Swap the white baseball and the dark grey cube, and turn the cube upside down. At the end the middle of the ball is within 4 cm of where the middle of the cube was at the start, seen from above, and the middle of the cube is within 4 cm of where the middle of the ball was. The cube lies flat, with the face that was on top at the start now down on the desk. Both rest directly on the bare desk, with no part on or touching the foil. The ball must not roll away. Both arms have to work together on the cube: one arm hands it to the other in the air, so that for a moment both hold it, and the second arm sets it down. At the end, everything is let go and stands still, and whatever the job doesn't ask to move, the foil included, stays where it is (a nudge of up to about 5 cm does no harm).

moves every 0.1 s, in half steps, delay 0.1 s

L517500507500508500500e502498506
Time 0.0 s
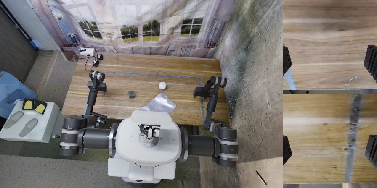C563 R625824404500600498599500488080e626804338 L410828421499600496599500489080e403806357

L566496524504532496500e512490519
L624490540505562494500e523478536
L670488540506582496500e534468551
L697488525508594495500e541460557
L701490505506598498500e543456557
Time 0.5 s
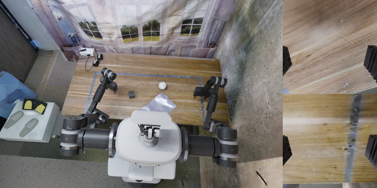C563 R625824404500600498599500488080e626804338 L439827428501600498581498441080e407801364

L684496486504594502500e545452554
L652500473504582504500e542456547
L610502471502562504500e533466533
L565502480500536502500e522478520
L526498494502512500500e509490509
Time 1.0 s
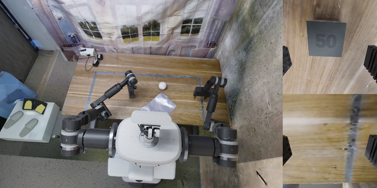C563 R625824404500600498599500488080e626804338 L478828423499600499521499402080e416791375

L506496501
L502496502
L504496502
L504498500
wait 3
R493502509502494502500e500500500
R474510530508476505500e502500500
R450518554517454511500e502498500
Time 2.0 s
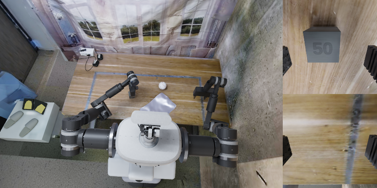C563 R624825406499600501600501493080e626804338 L480828423499600500518500402080e417790376

R422522571523440516500e502498500
R394522579530430520500e504496502
R372518579534426523500e506496501
R362512572536428525500e506496501
R357504560539434529500e506496501
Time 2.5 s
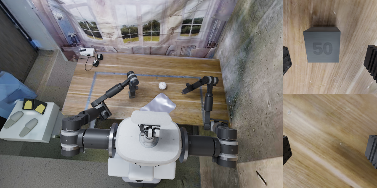C563 R596829427473594521583511555080e627804338 L480828423499600500518500402080e417790376

R366496548539444529500e506496499
R383494536534454525500e506496501
R408492526528468520500e506496501
R431492518521478516500e504496502
R463496509513488509500e502498500
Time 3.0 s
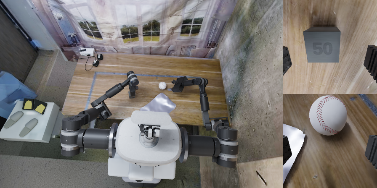C563 R564827438441575531548502588081e629803338 L480828423499600500518500402080e417790376

R488500503e502500500
hold
hold
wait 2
R497504508 L495506506
R495508516 L489514511
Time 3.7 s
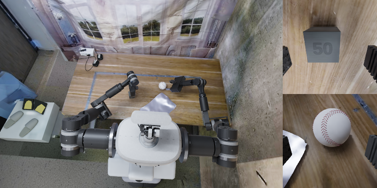C563 R561827439438572532545500589081e629803338 L480828423500600500517500402080e417790376

R489512515 L491522509
R485516511 L494524504498502500500
R483516507 L496524500
R482516506 L498526500
R483516507 L498526500
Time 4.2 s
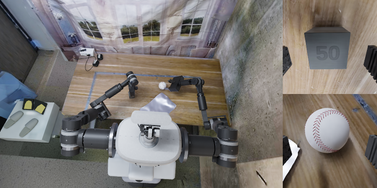C563 R558831443438572532545500589081e626802340 L479833425500600500517500401080e415791376

R485518507 L498526498
R485516507 L498526498
R482516506 L498526498
R483516507 L500524500
R485518507 L498524500
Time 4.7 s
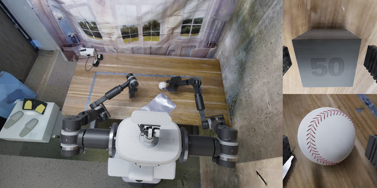C563 R554835445438572532545500589081e622802341 L479840425500600499517499401080e414793374

R484518505 L498522498
R482516506 L498518498
R488508503 L500510498
R490508503
R490512505
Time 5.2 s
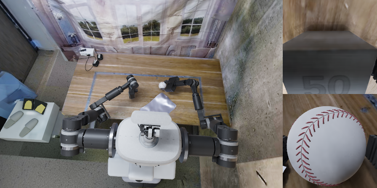C563 R551839446438572532545500589081e619802342 L479844424500600499517499401080e414794373

R492508503498500500480 L500500500500500502460
R498502502498500500480 L500500500500500500460
R500498500500500500489 L500500500500500500477
R500498500502500500489 L498502500500500502490
R500500500500500500489 L500500500500500500490
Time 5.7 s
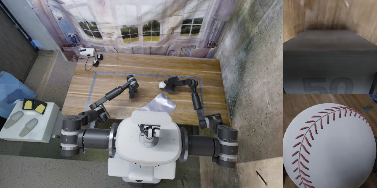C563 R550840447438572531545500589072e618802342 L479844424500600499517499401051e414794373

L500500500500500500490
R500492500 L500492502
R500486500 L500484500
R500480502 L500480500
R500476502 L500478502
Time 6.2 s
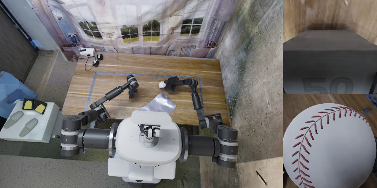C563 R550839447438572531545500589072e618802343 L478843424499600499516500401051e414793373

R500474502 L500476502
R500476500 L502476500
R500478500 L502478500
R502482502 L502482502
R500490502 L500490502
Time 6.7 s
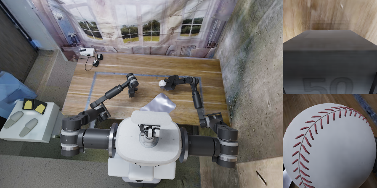C563 R549833447438572531545500589072e619801344 L478837424499600499516500401051e415792375

hold
hold
hold
L502500498498496498490e498502498
L504502496491488491490e496504496
L505502492483476483490e493508493
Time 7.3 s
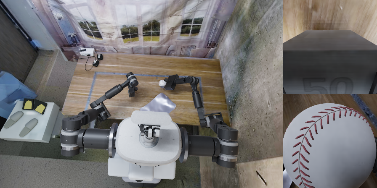C563 R550832447438572531545500589072e619801344 L479836424501600498519498402051e415792375

L507498487474462476490e491510489
L511492487467454469490e489512487
L515484491459448463490e489514483
L518470494452442460490e490516481
L518454502448438456490e488518477
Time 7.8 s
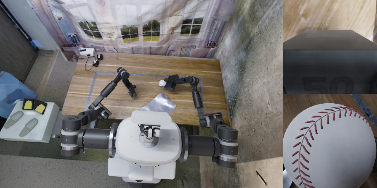C563 R550832447438572531545500589072e619801344 L482832421534591475550460423051e412794372

L513438515444436453490e488518475
L502424528441436449490e490520473
L487412539441440447490e491520471
L470406549441446445490e494518472
L453402556445450444490e496516472
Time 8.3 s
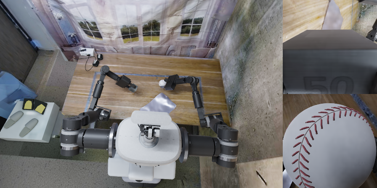C563 R550832447438572531545500589072e619801344 L484812427585544471544411491051e410799366

L438404555449456446490e498516474
L428416552456464452490e500514476
L424428547462470455490e500512480
L429442536471476462490e500510482
L442460525480484472490e501506488
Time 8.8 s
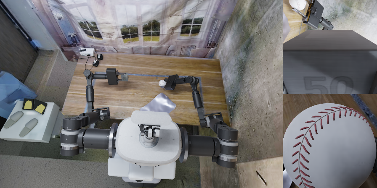C563 R550832447438572531545500589072e619800344 L467788441600492496494408539051e410803360

L465478515489492483490e499502494
L486494505496496494490e500502498
hold
hold
hold
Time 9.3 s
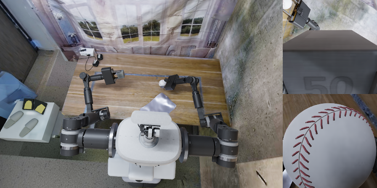C563 R550832447438572531545500589072e618800344 L461784443598482503483412545051e410804358

hold
R467506495e486500501
R382522478494502501490e448500506
R285530452492502499490e407494512
R225518425e379486514
R215494406504494502490e375480513
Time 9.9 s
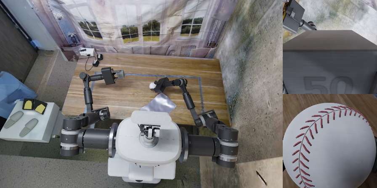C563 R520838441440574530549503587072e607800346 L461784443598482503483412545051e410804358

R259478408508492501490e392476509
R342478431506492501490e428480504
R433484470504494502490e470490503
R485496493
hold
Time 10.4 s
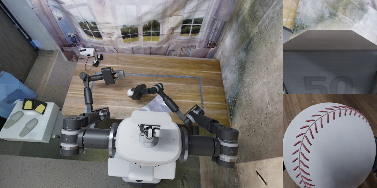C563 R477834425438572531545500589072e587796347 L461784443598482503483412545051e410804358

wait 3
R500506500
R500512500
R502518500
R500522498
R500520498
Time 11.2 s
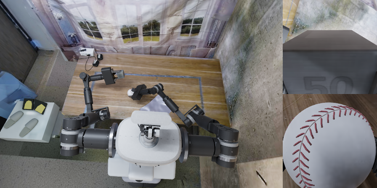C563 R478837426438572531545499589072e588796347 L461784443598482503483412545051e410804358

R500516498e511496507
R500514500e513494511
R502512500
R500506500500500500514
R500502500498502500509
